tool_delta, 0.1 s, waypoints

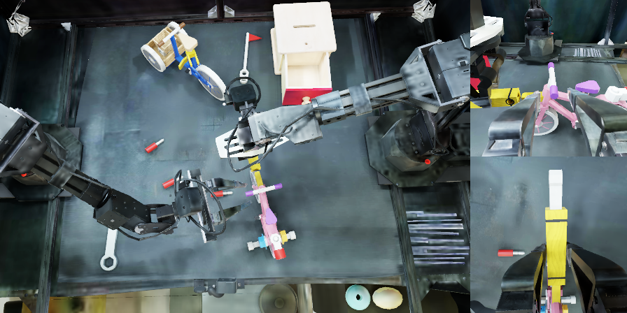R 28 799 272, -5 98 19, 97 0 25, 21. L 13 770 160, 96 9 25, 25 1 -97, 32. Camera 914, -1 95 30, 100 1 0

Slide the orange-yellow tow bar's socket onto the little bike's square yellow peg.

R500500500499500500479 L501500508500499500499
